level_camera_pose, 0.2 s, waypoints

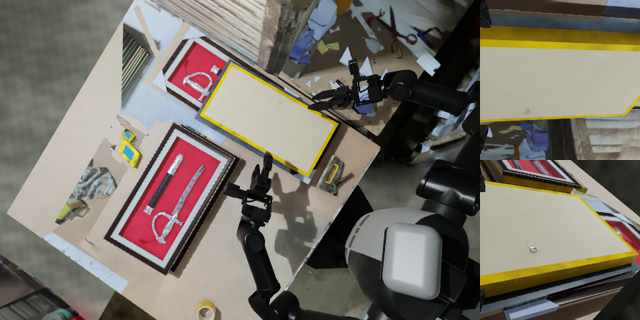R 302 1192 287, -86 51 -8, 38 73 56, 92. L 111 1170 65, 12 55 82, 32 -81 50, 92. Camera 1343, 2 100 4, 100 -2 0
R576798322414551492538573556092 L528792266512555582532419550092

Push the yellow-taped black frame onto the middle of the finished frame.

R583800311421561502546558568092 L526791256511557582531420551092
